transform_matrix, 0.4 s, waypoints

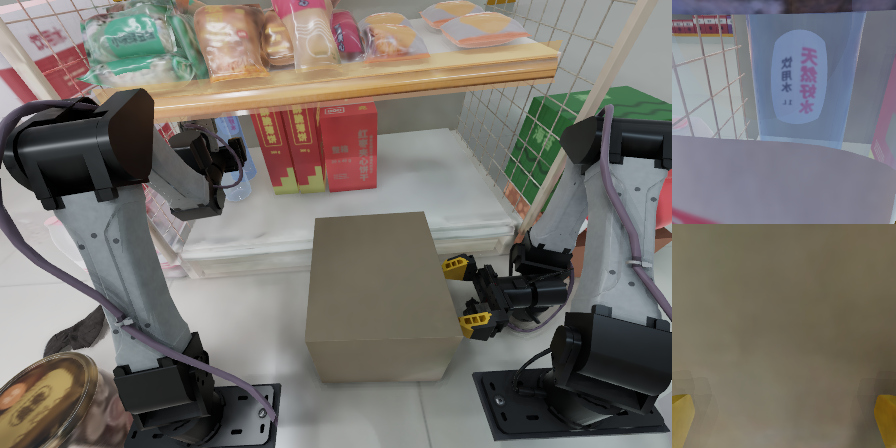R 180 -158 -8, 3 100 -5, -100 3 0, 93. L 549 330 156, 99 14 -3, 14 -99 -1, 76. Camera -94 20 481, 71 5 -70, -3 -100 -9
right matrix: -0.003 -1.000 0.026 0.180 -0.050 0.026 0.998 -0.158 -0.999 0.002 -0.050 -0.008; gripper: 0.093
left matrix: 0.026 0.141 0.990 0.549 -0.002 -0.990 0.141 0.330 1.000 -0.006 -0.026 0.156; gripper: 0.076

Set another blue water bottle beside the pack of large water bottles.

right matrix: -0.003 -1.000 0.026 0.180 -0.050 0.026 0.998 -0.158 -0.999 0.002 -0.050 -0.009; gripper: 0.094
left matrix: 0.021 0.135 0.991 0.549 -0.002 -0.991 0.135 0.330 1.000 -0.005 -0.021 0.158; gripper: 0.094
